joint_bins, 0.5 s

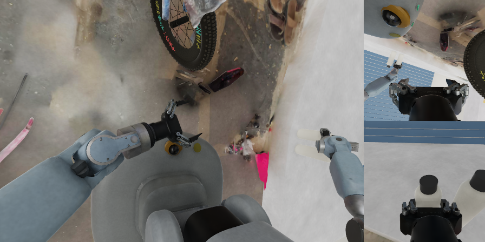R joints -67 48 43 38 79 3 30, 147 -905 266, 2 -79 -62, -100 -3 0, 65. L joints 49 -43 40 -90 140 17 -23, 259 -40 366, 24 -93 -28, 91 31 -26, 104. Camera 298 200 836, -10 -37 -92, 4 -93 37

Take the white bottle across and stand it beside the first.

132 128 127 122 127 129 125 61 128 128 128 128 128 128 128 254
